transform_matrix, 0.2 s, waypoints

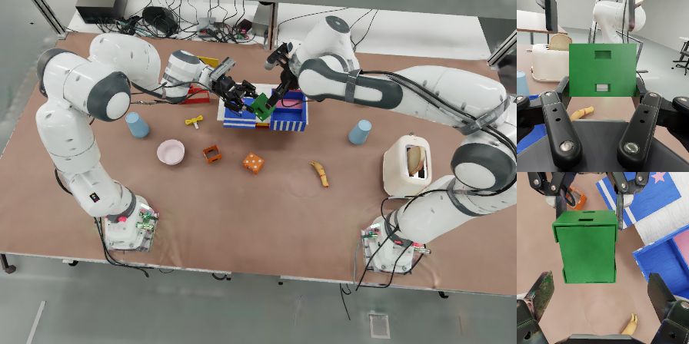R 350 -22 361, 0 40 -92, 88 -44 -19, 85. L 355 42 320, -45 -89 -6, -89 43 18, 60. Camera -292 -4 1190, 40 2 -92, 8 -100 2
right matrix: 0.479 0.878 -0.001 0.350 0.806 -0.440 0.396 -0.022 0.347 -0.191 -0.918 0.361; gripper: 0.085
left matrix: 0.130 -0.886 -0.445 0.355 -0.134 0.429 -0.893 0.042 0.982 0.176 -0.062 0.320; gripper: 0.060

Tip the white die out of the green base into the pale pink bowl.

right matrix: 0.492 0.870 -0.014 0.350 0.793 -0.442 0.420 -0.019 0.359 -0.217 -0.908 0.361
left matrix: 0.212 -0.865 -0.455 0.362 -0.069 0.451 -0.890 0.027 0.975 0.220 0.036 0.306; gripper: 0.020
